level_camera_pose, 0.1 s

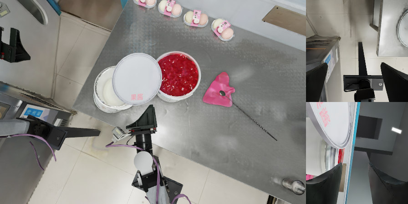R -10 600 87, -10 4 99, -13 -99 3, 42. L -478 517 279, 17 88 44, 92 1 -39, 87. Camera 824, 0 98 19, 100 0 0
R497650272490504599487401503042 L381629320517588544592501461087

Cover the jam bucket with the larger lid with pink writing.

R496656271474509596477403503042
